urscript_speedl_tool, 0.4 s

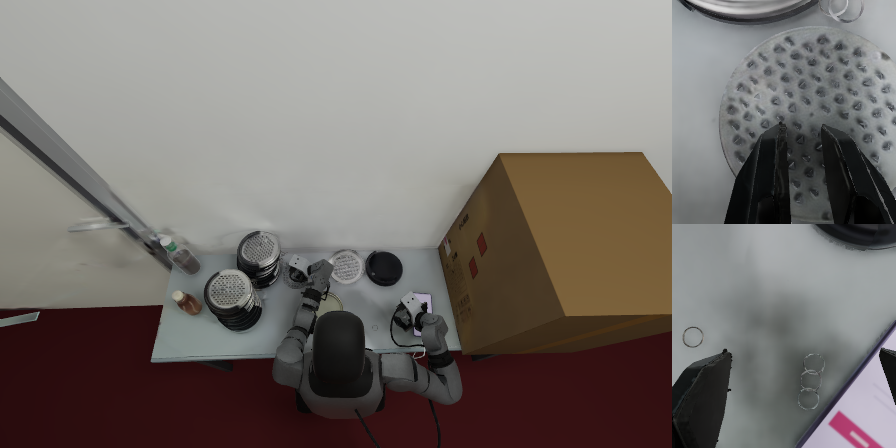R 248 1111 286, -33 82 46, 81 0 58, 80. L -131 1173 441, -58 80 18, 36 6 93, 18. Camera 1197, 1 87 50, 100 -1 0

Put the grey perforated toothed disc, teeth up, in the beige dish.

speedl(in_tool([0.000, 0.000, 0.000, 0.00, 0.00, 0.00]), a=5) # right
rq_move(0) # right
speedl(in_tool([0.001, 0.002, 0.000, -0.01, 0.00, -0.02]), a=5) # left
rq_move(205) # left
